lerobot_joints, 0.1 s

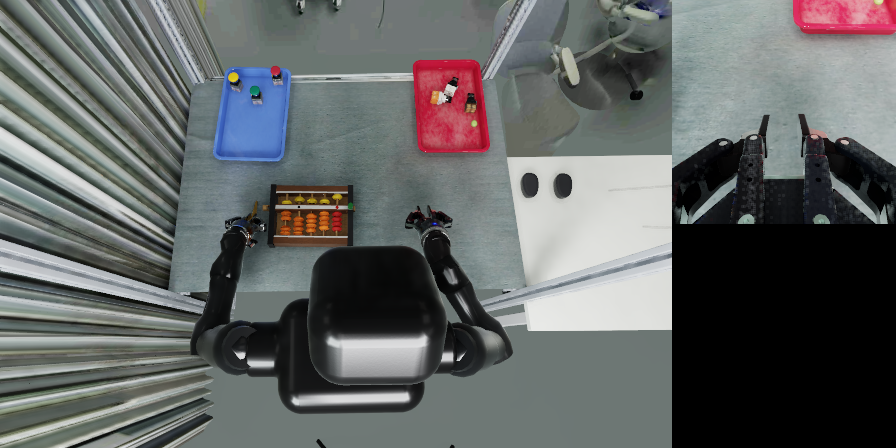R joints 0 -25 22 -117 68 30 57, 402 -233 118, 74 1 -67, 2 -100 0, 29. L joints -2 24 -11 -91 119 -4 48, 407 314 24, 62 -5 -78, -8 -100 0, 17. Camera 8 14 1247, 30 2 -96, 1 -100 -2
{"right_j1.pos": -0.1, "right_j2.pos": -25.0, "right_j3.pos": 21.5, "right_j4.pos": -117.0, "right_j5.pos": 68.5, "right_j6.pos": 29.8, "right_j7.pos": 56.6, "right_grip.pos": 32, "left_j1.pos": -1.7, "left_j2.pos": 23.7, "left_j3.pos": -10.8, "left_j4.pos": -91.4, "left_j5.pos": 118.7, "left_j6.pos": -3.6, "left_j7.pos": 47.9, "left_grip.pos": 19}

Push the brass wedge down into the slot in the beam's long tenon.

{"right_j1.pos": -0.1, "right_j2.pos": -25.0, "right_j3.pos": 21.5, "right_j4.pos": -117.0, "right_j5.pos": 68.5, "right_j6.pos": 29.8, "right_j7.pos": 56.6, "right_grip.pos": 33, "left_j1.pos": -1.7, "left_j2.pos": 25.9, "left_j3.pos": -8.7, "left_j4.pos": -99.1, "left_j5.pos": 120.1, "left_j6.pos": -5.7, "left_j7.pos": 54.3, "left_grip.pos": 0}
